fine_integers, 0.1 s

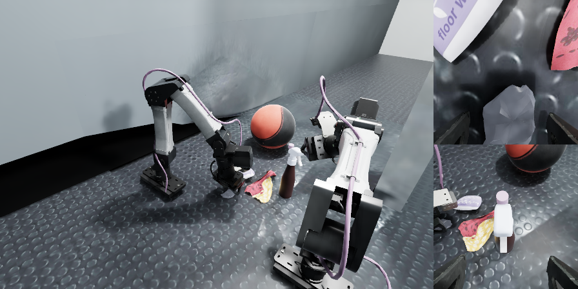R 215 -180 278, 47 64 -61, 81 -58 1, 63. L 135 65 25, 23 -7 -97, -9 -100 5, 60. Camera -457 -352 691, 65 54 -54, 64 -77 0
21546,-17951,27786,-22281,-11518,-11061,6268,13544,6480,2521,30620,-1242,3546,5957

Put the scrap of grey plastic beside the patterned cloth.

21546,-17951,27788,-22258,-11520,-11064,6302,12846,7691,4601,31114,-1357,3546,5956
